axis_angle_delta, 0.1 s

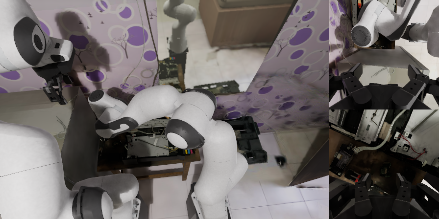R 365 250 168, 3 0 -100, -93 -36 -3, 48. L 269 303 628, 0 0 -100, -100 0 0, 85. Camera -193 -4 1135, 57 -4 -82, -10 -99 -3

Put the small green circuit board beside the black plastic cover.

right position: -0.5 -0.3 0.0; rotation: 0.05 0.86 0.51 2.1; gripper: 4.8
left position: 0.0 0.0 0.0
